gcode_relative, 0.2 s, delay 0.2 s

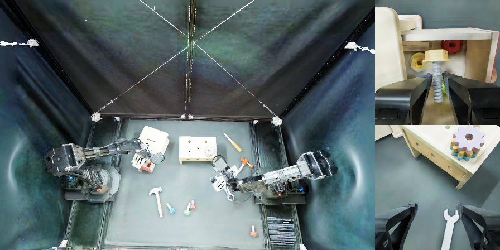R 42 -158 126, 44 41 -80, 65 -76 -3, 64. L 133 234 76, 3 -4 -100, -94 34 -4, 10. Camera -218 13 1242, 44 -1 -90, 2 -100 2

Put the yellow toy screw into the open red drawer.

T2 G91 G1 X0.3 Y-0.1 Z-0.1 A0.2 B0.0 C-0.1 S0.0
